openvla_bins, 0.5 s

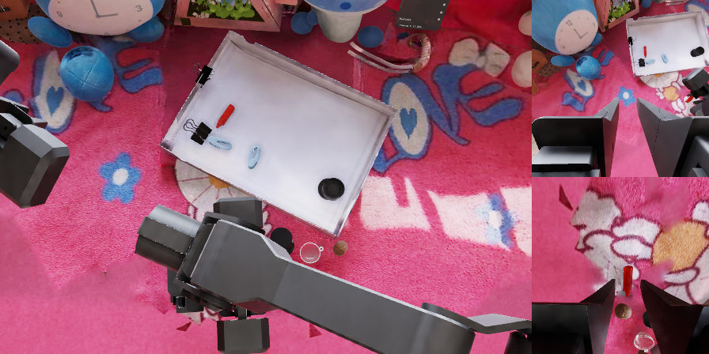R -30 136 667, 0 25 97, -6 -97 25, 29. L -238 -57 484, 25 -12 96, 81 57 -13, 21. Camera 698, 0 -24 -97

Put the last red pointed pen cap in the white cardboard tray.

128 129 130 128 127 129 43 128 128 128 128 128 128 64
